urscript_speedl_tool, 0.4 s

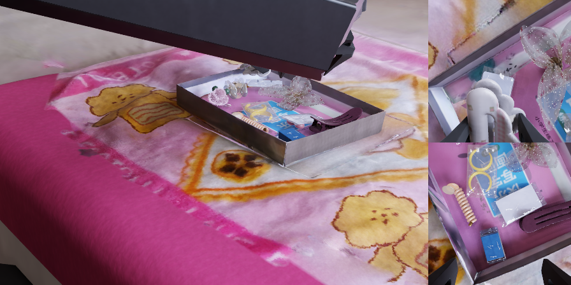R 142 346 951, -10 90 42, 98 2 20, 69. L 94 418 1181, 46 88 15, 11 11 -99, 37. Camera 491, 0 45 89, 100 0 0

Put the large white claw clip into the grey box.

speedl(in_tool([-0.001, 0.003, -0.009, 0.03, 0.01, 0.01]), a=5) # right
rq_move(76) # right
speedl(in_tool([-0.007, 0.000, 0.017, 0.02, 0.00, -0.01]), a=5) # left
rq_move(102) # left
